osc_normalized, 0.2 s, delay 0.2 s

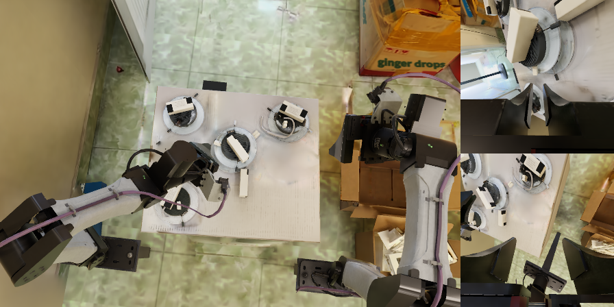R 293 -276 190, 39 42 -82, 24 -90 -35, 84. L 283 59 71, 48 -59 -65, -67 23 -70, 18. Camera 31 -28 1037, 25 3 -97, 11 -99 0

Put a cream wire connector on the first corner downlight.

[0.000, 0.000, 0.000, 0.000, 0.000, 0.000, -0.93, -0.001, 0.004, 0.002, 0.002, 0.003, 0.000, 0.60]
